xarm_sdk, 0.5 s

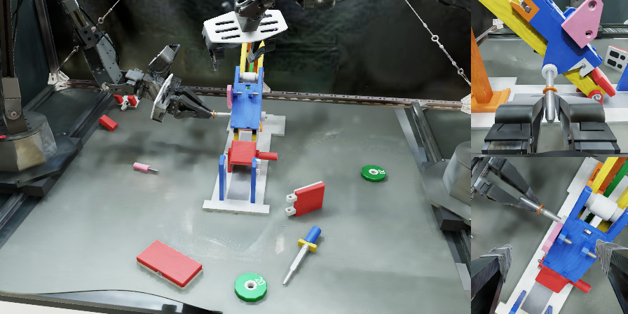R 86 24 244, 51 32 -80, 53 -85 0, 66. L 139 91 100, -1 -96 -27, -100 1 0, 8. Camera -745 -87 587, 82 11 -56, 13 -99 0
right.set_servo_cartesian([85.7, 23.6, 244.3, -179.8, -36.9, 31.8])
right.set_gripper_position(842)
left.set_servo_cartesian([138.7, 91.5, 99.6, 179.9, -74.4, -90.5])
left.set_gripper_position(104)

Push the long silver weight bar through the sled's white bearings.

right.set_servo_cartesian([85.7, 23.7, 244.6, -179.8, -37.0, 31.7])
right.set_gripper_position(850)
left.set_servo_cartesian([138.7, 75.8, 99.0, 177.8, -74.3, -88.3])
left.set_gripper_position(19)
